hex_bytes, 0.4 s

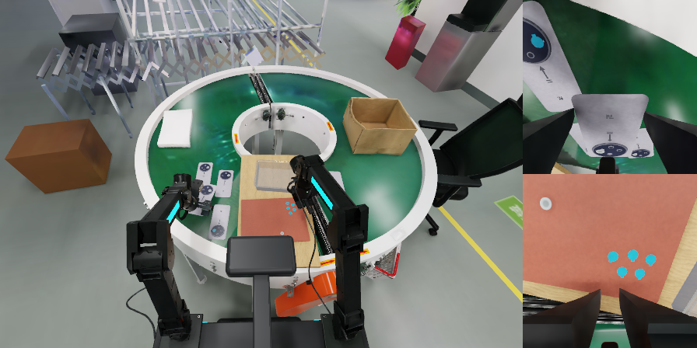R 170 808 517, 0 100 0, -27 0 96, 19. L -244 848 525, 8 92 39, -98 -1 21, 74. Camera 922, 2 76 64, 100 -2 0

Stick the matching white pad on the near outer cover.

800800800800800800C3B8BD84D96F7218096264DE
